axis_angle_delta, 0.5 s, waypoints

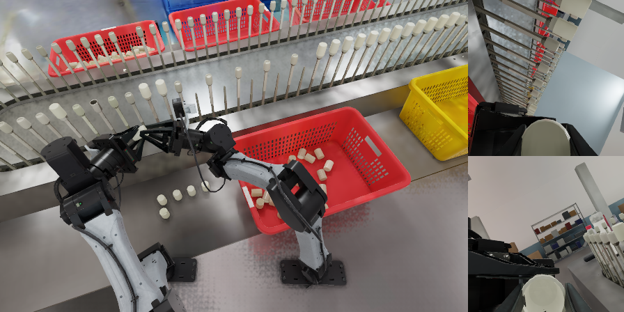R 271 236 376, -8 92 39, 86 27 -44, 27. L 263 256 377, 92 -33 -22, 33 32 89, 28. Camera -116 -4 874, 54 3 -84, 2 -100 -2

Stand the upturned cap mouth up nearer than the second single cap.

right rotation: -0.21 -0.18 -0.96 0.4; gripper: 2.3
left position: -0.1 -0.1 -0.1; rotation: 0.55 -0.50 -0.67 1.1; gripper: 4.8
